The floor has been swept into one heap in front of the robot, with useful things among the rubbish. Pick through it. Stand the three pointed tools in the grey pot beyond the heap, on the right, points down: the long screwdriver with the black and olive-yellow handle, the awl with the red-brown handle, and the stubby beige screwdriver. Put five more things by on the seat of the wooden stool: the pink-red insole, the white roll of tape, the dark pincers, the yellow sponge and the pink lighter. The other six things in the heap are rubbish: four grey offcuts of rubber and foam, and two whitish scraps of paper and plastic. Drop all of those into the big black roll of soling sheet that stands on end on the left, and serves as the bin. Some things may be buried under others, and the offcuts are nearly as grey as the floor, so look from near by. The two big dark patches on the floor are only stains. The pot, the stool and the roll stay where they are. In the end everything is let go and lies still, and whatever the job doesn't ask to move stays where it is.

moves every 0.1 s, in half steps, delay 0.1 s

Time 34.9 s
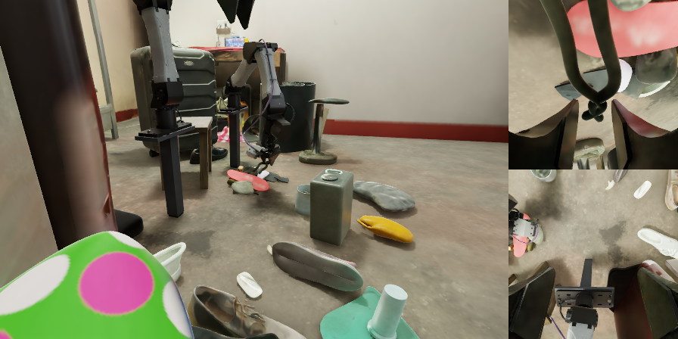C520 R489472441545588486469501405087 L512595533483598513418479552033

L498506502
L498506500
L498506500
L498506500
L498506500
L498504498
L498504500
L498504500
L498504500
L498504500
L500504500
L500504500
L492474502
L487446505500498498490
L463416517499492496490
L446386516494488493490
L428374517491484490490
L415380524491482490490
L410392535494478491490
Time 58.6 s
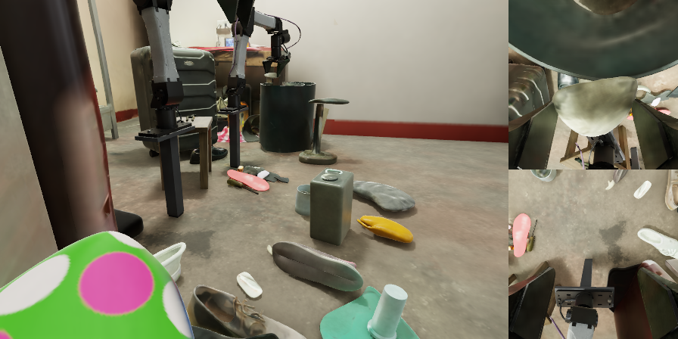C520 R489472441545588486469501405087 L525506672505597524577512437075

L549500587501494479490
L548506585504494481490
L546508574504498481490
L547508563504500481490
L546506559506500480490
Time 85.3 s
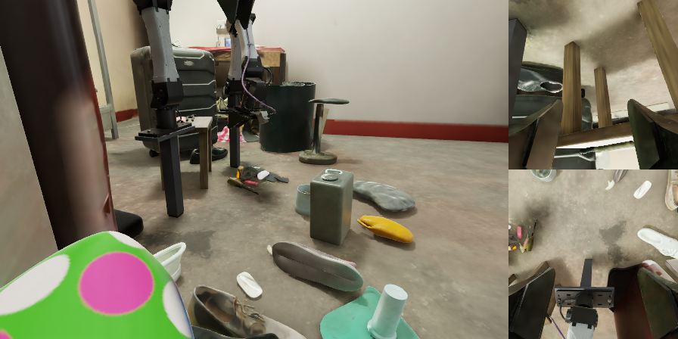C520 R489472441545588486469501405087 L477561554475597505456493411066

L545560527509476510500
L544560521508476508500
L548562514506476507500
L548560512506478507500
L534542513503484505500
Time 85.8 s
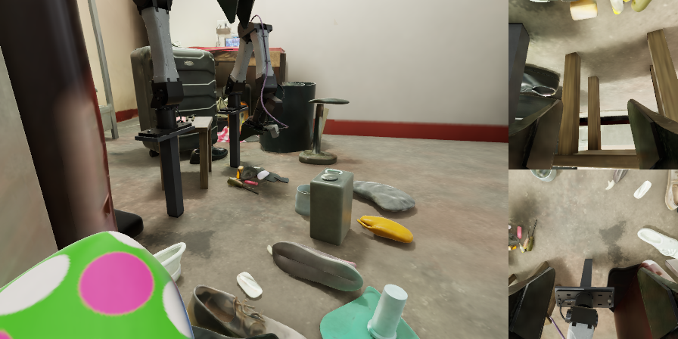C520 R489472441545588486469501405087 L487575557469595507474499403066

L514538515503492503500
L499534515501496504500
L494538518503498505500
L494532518503496505500
L495524515
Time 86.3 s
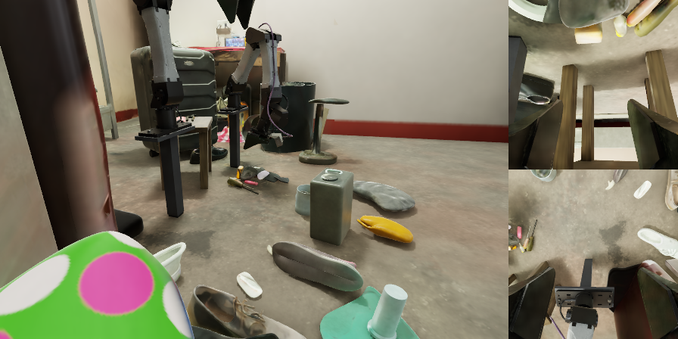C520 R489472441545588486469501405087 L490584558467594507480501402066

L497518513
L495516513503494503500
L493516516503494503500
L492516518503494505500
L492514518503494505500
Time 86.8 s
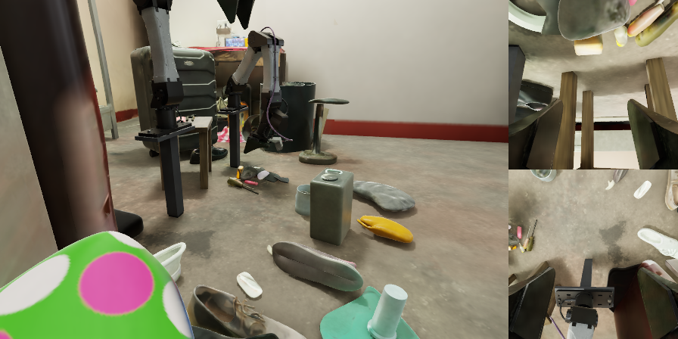C520 R489472441545588486469501405087 L490588558468595506480500402066

L492508518505494505500
L491502516503494505500
L493498514503496505500
L491498516503496505500
L490496519505496505500
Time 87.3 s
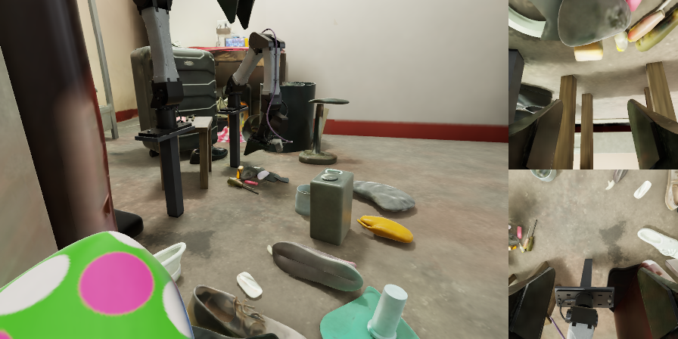C520 R489472441545588486469501405087 L490590558468595506481500402066

L490496519506496507500
L488496519506496507500
L488496517506498507500
L485496516505498505500
L485494514505500505500
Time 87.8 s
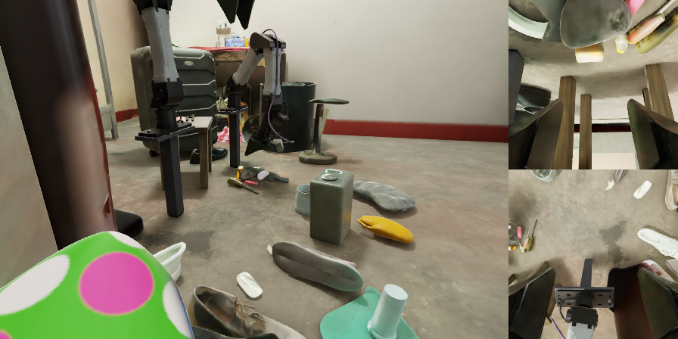C520 R489472441545588486469501405087 L491590559468595505483500401066

L487494513503500505500
L492496508
L495496505
L497498503
hold
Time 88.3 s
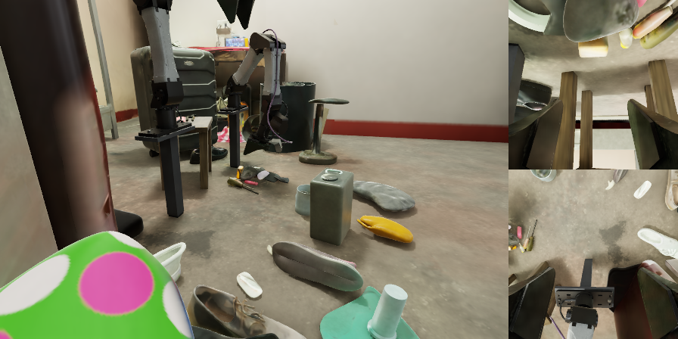C520 R489472441545588486469501405087 L489590560466594507483501401066

hold
hold
L484522504500498500495
L469544507500496500495
L454562506
L452570497495494495500
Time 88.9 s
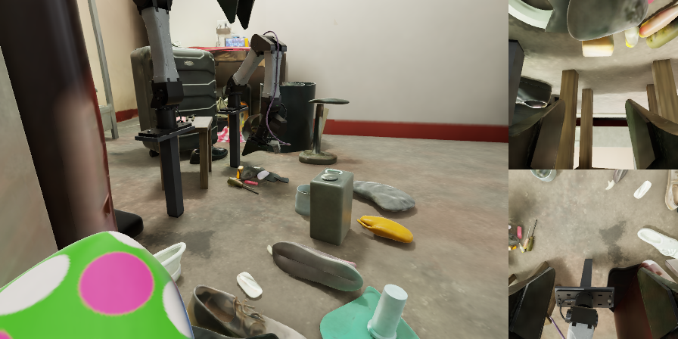C520 R489472441545588486469501405087 L486593563463593509485503401062

L469570482492496492500
L491570471487494489500
L508564465485496489500
L514558464485496489500
L518542461485500489500
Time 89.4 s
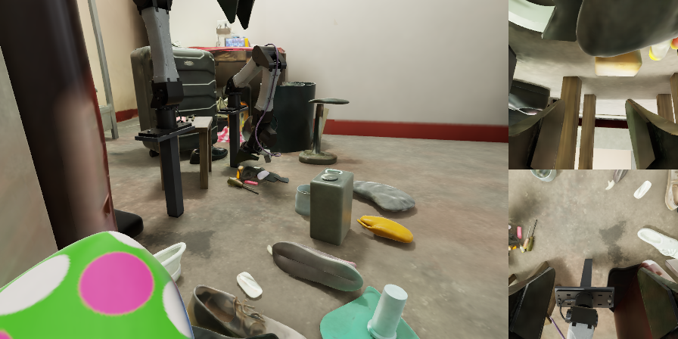C520 R489472441545588486469501405087 L477603567461591511487507401062

L522528460487500489500
L518518463488500491500
L515514468490502492500
L514512472490502492500
L512512473490502492500
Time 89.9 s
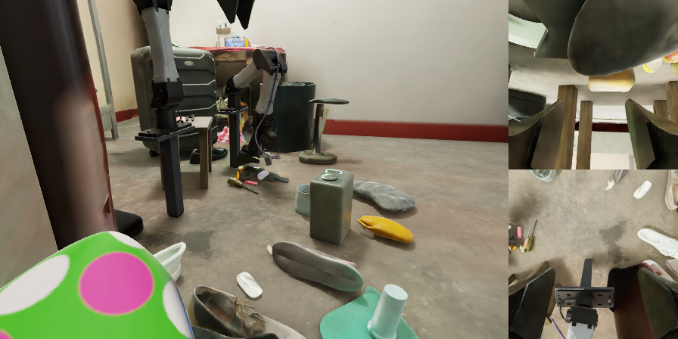C520 R489472441545588486469501405087 L478606566463592509488505401062

L511518477492502494500
L507522484495500495500
L504524491
L502522498
L502520498
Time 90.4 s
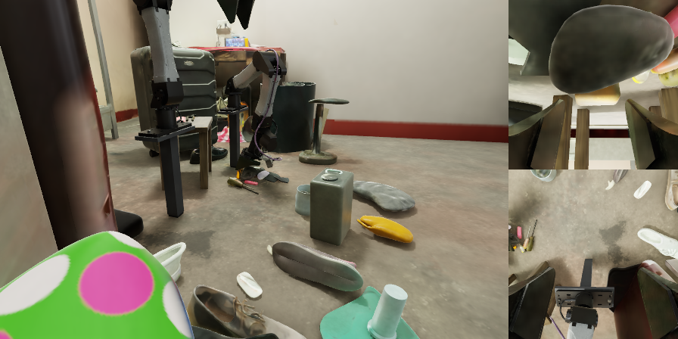C520 R489472441545588486469501405087 L479610563465594506487502401062

L503522497
L503514495
L503508497
L503502497500500498460
L503502497500500500460
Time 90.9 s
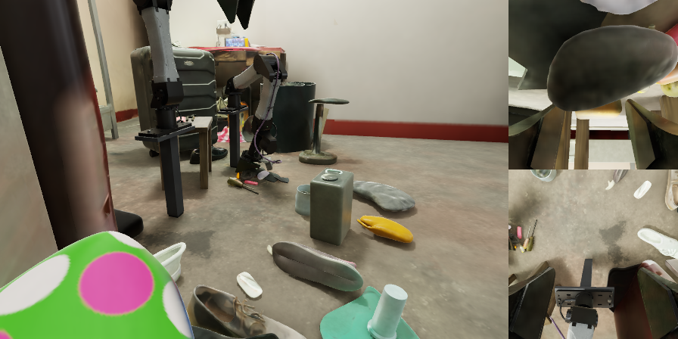C520 R489472441545588486469501405087 L479613563465594506487502401054

L503502497500500500460
L502502498500500500471
L500500502500500500471
L499500504500500500471
L499488504
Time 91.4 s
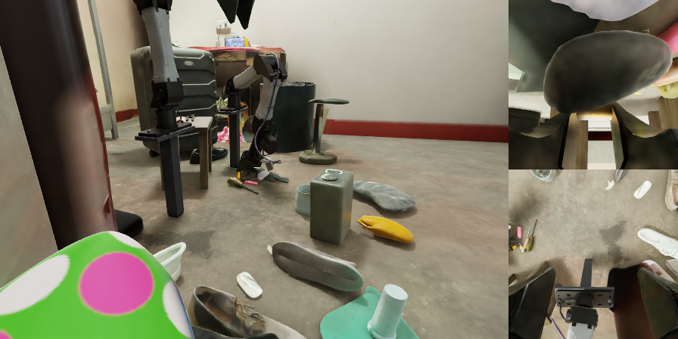C520 R489472441545588486469501405087 L480613562466594505487501401029

L500476502
L502456498
L502436498
L505412495
L505398495
L500386500
L494376510
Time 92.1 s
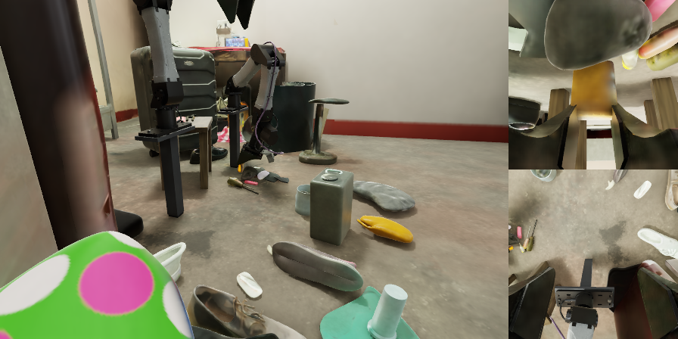C520 R489472441545588486469501405087 L481602560468595503487499401029

L491408514507500505490
L489444517508500506490
L485474522510500506490
L486482522510500506490
L489484517507500505490
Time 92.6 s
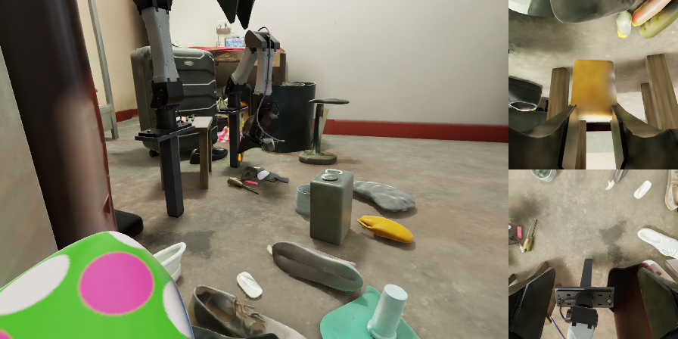C520 R489472441545588486469501405087 L481590560467594503487499401029

L491486514505500503490
L494488510
L500490502
L503492497
L503496497
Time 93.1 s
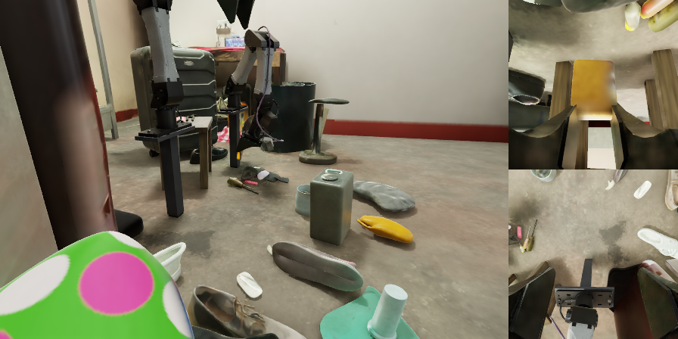C520 R489472441545588486469501405087 L479589562465594506487501401029

hold
hold
hold
L501468494498506498490
L500436490497510495490
L494414481491524490490
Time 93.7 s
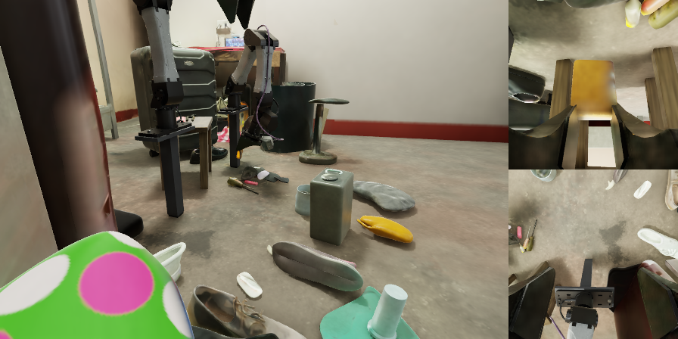C520 R489472441545588486469501405087 L480586562466594505487501401029

L482412477491536486490
L472422486492544483490
L470432497496546482490
L473434500494546481490
L476436501493546477490
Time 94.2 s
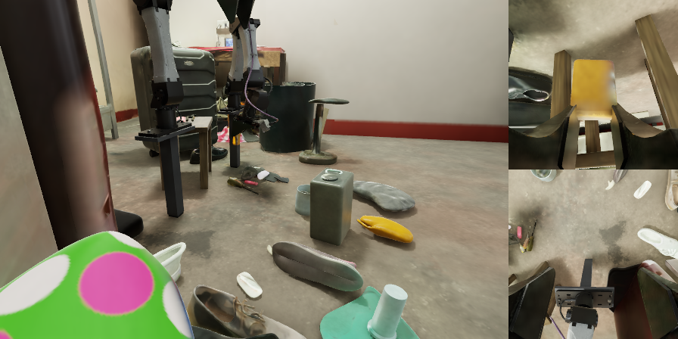C520 R489472441545588486469501405087 L475568555476597500465491407029

L476434501490548476490
L476434503488546474490
L474436510485546473490
L473436515483544471490
L471440525481542470490
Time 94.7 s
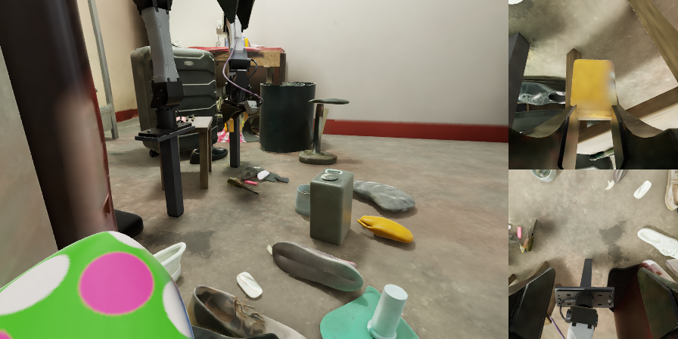C520 R489472441545588486469501405087 L469555554487599495440488421029

L471446533481540470490
L470452538481538470490
L469456536479534470490
L467460536475532471490
L465464535473528471490
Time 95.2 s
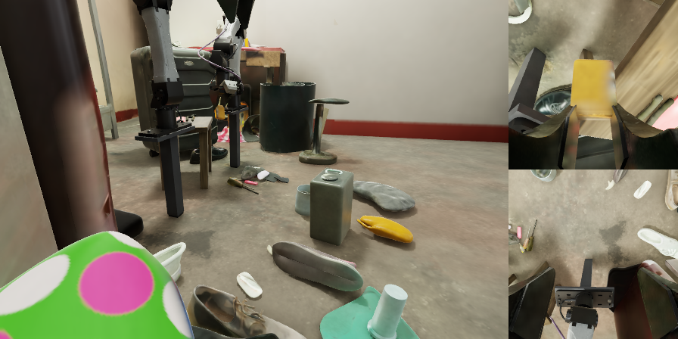C520 R489472441545588486469501405087 L457541562498598480415488449029

L461470534470528470490
L455474529470524470490
L451482526467522473490
L449482520464518476490
L464482496466506485490
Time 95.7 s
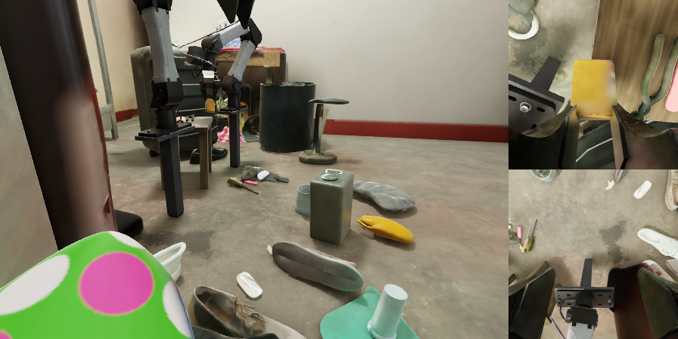C520 R489472441545588486469501405087 L446537574504594467402497480029

L464496488467502491490
L463502482467500497490
L454508488469506499490
L463518482474500502490
L473524473479494505490
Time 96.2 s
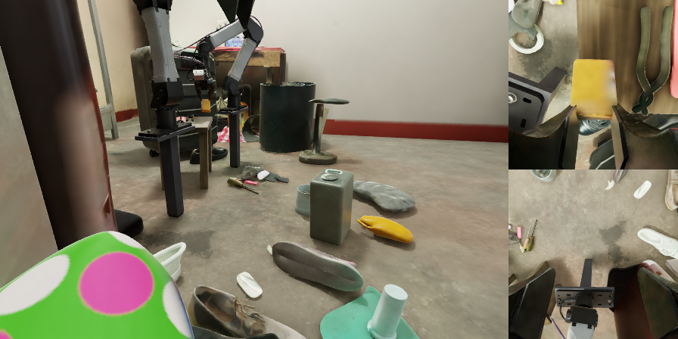C520 R489472441545588486469501405087 L441538579508589456400504491029

L477524470481494508490
L473518471482496510490
L469516472484498510490
L469514474484498510490
L471516474485498507490
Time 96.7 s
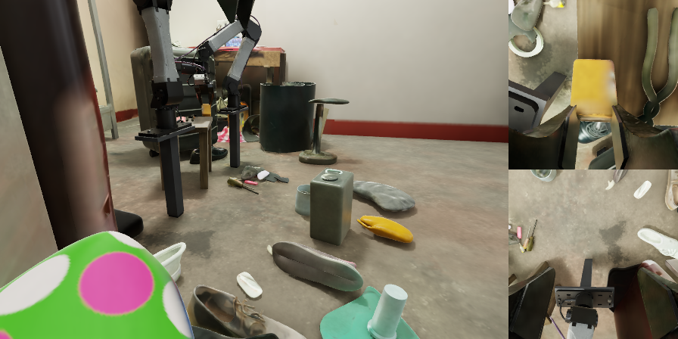C520 R489472441545588486469501405087 L442543579509588454401505489029

L474516475485498507490
L474510475485498507490
L474504475485498507490
L474500475485500507490
L474498477485500507525
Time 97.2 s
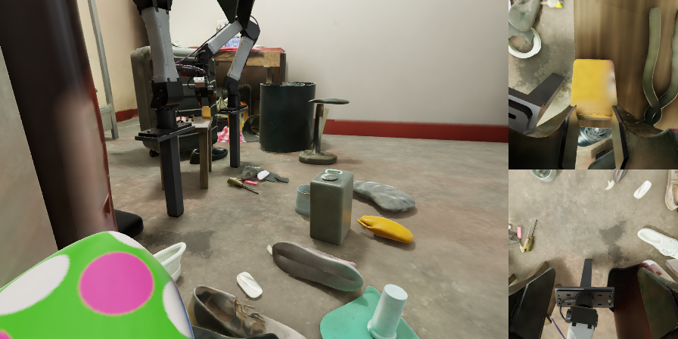C520 R489472441545588486469501405087 L441546579509588453401504489029

L476498477487500507525
L478498476487500507522
L481498480489498505500
L486498485491500504500
L490498492
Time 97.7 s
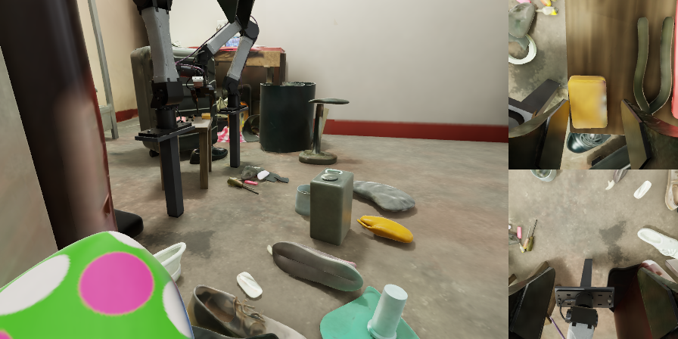C520 R489472441545588486469501405087 L439546577508586450401502489053

L493498495
hold
hold
hold
hold
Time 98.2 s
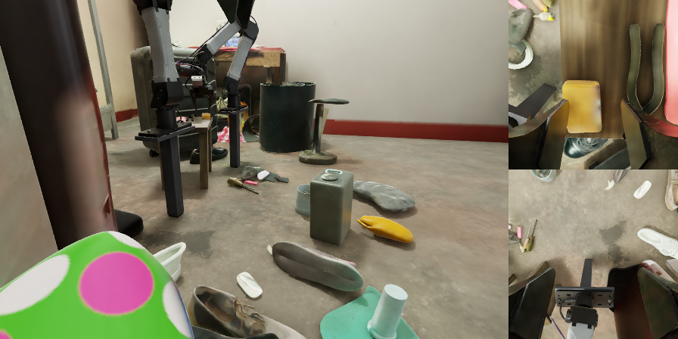C520 R489472441545588486469501405087 L438546576506585447401500489053

L500470502
L500440500
L516418488508490500500
L527406475513482503500
L556448467521474503486
L573492471529476502486
L560514486529486502491
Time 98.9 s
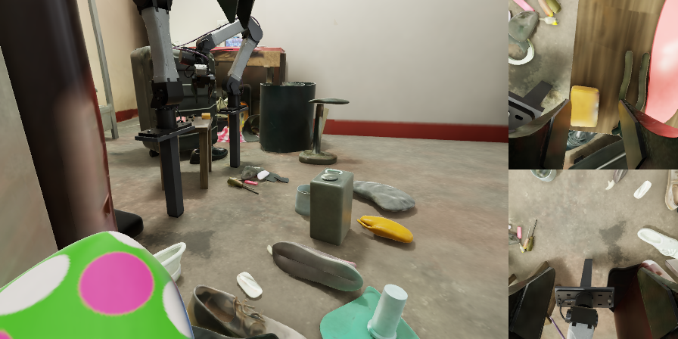C520 R489472441545588486469501405087 L442534569510586450404495473044

L551532490530492505500
L544540486527492510500
L536540479524490513500
L533542474520490516500
L530546469519490518500
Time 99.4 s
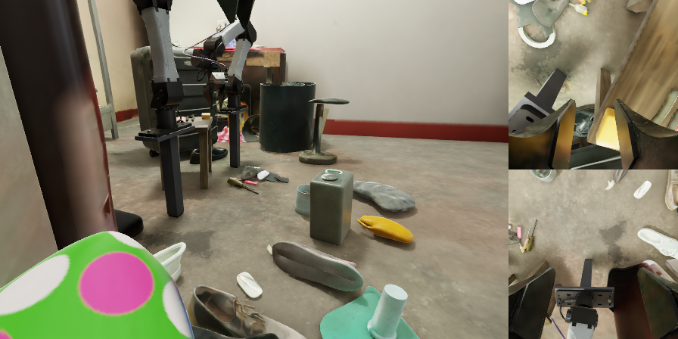C520 R489472441545588486469501405087 L457540564518593467411502455040

L527544467517490519500
L529546465515490519500
L527548459511488520500
L531550458511486520500
L532554460508486519500
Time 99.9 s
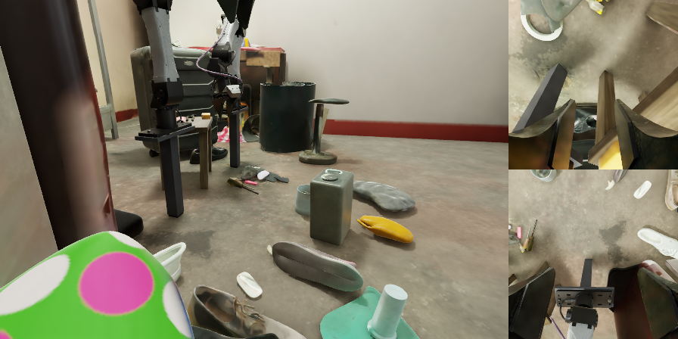C520 R489472441545588486469501405087 L467550560517597483420504440040

L533554455506486519500
L538554450503484520500
L540556444500484518500
L541554435496484519500
L541554429494484518500
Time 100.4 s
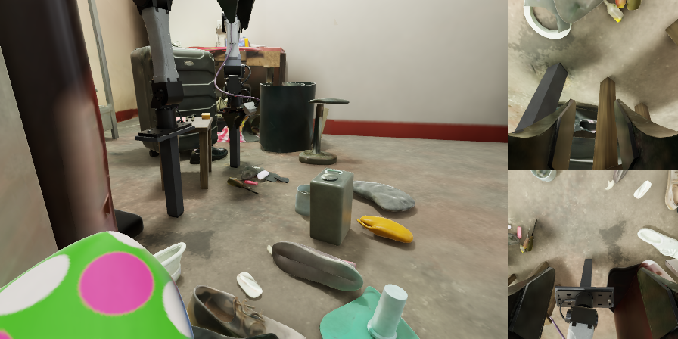C520 R489472441545588486469501405087 L477564557513599497431507428040

L525534439491490514500
L528536442491490514500
L533542445493486514500
L547556444497480515500
L531540456495486513500
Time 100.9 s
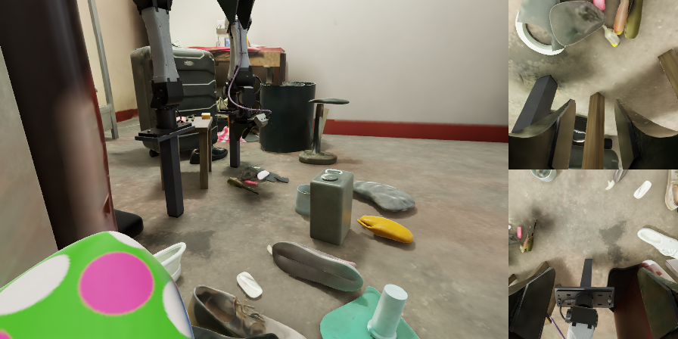C520 R489472441545588486469501405087 L485574550509600500441505419040

L529542456495488513500
L529548456495486515500
L537562457497484515500
L529548467497486513500
L515542474494492512500
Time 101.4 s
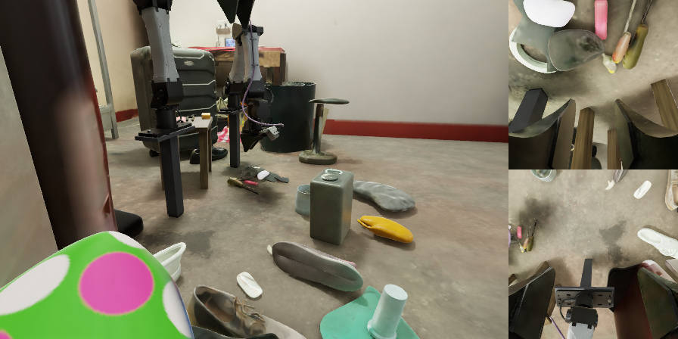C520 R489472441545588486469501405087 L493584546506600503451506413040

L505540476494496512500
L501542479494496512500
L502538481494496512500
L502530481494496510500
L503526479494496510500
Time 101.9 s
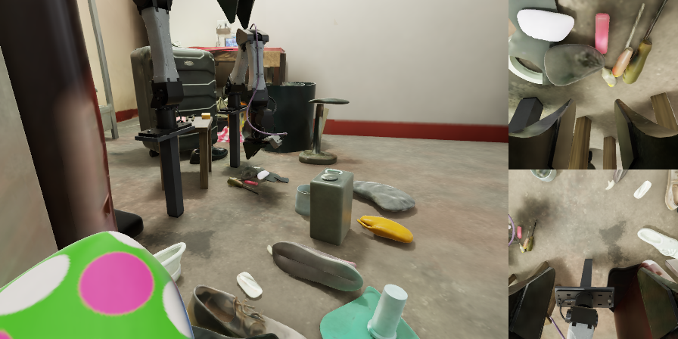C520 R489472441545588486469501405087 L495592545504600504454506412040

L502524481494498510500
L500524484494496510500
L499524486494496510500
L499524486496498511500
L499518486496498509500
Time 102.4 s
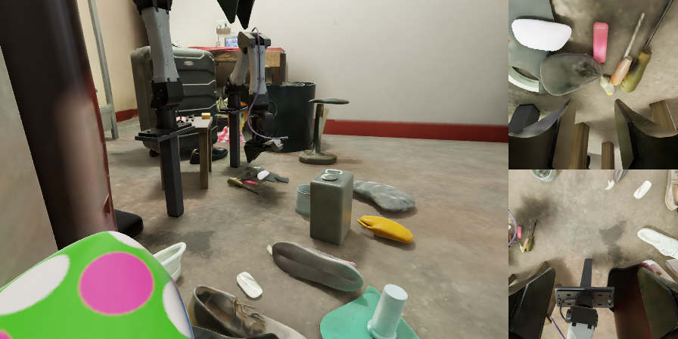C520 R489472441545588486469501405087 L496596544504600504454505411040

L499510486496498509500
L497506488496498509500
L496506491496498509500
L496506491496498509500
L496506491496498509500
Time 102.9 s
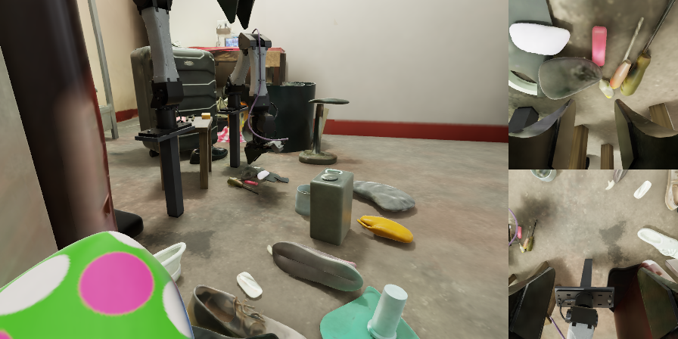C520 R489472441545588486469501405087 L496597543504600503455505411040

L496506493496498509500
L495504495497500507500
L496502499
hold
hold
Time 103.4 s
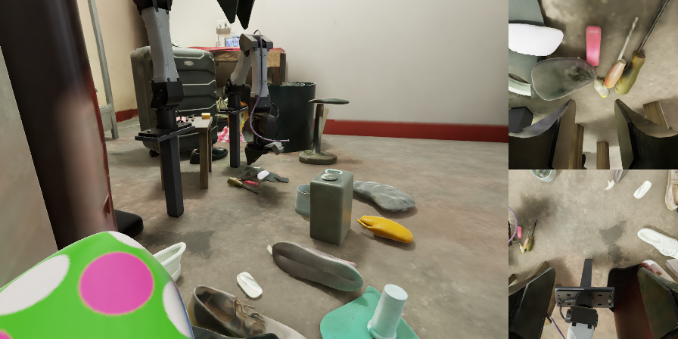C520 R489472441545588486469501405087 L495597542500600501456501410040

hold
hold
L502526502
L504554501502504500500
L507574503500506500500
